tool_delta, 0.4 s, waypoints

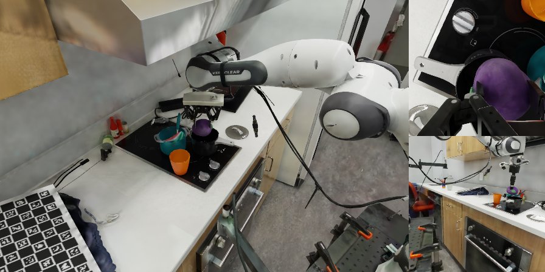R -4 573 818, -1 100 -1, -100 -1 6, 54. Camera 722, 0 61 80, 100 -1 0

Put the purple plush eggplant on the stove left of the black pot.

R570498510501499549461
